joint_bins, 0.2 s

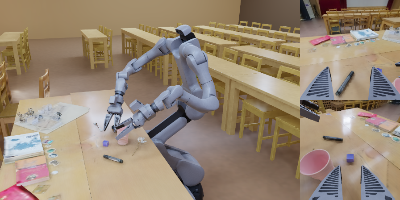R joints -22 -33 -70 -103 62 -46 -9, 401 141 74, 39 61 -69, 84 -54 0, 59. L joints 87 25 -30 -132 -15 65 -32, 396 377 163, 81 -17 -57, -21 -98 0, 119. Base. Camera 660 1776 872, -29 -89 -34, -95 31 0

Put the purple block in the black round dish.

129 137 124 143 119 139 135 126 128 128 128 128 128 128 128 253 128 128 128
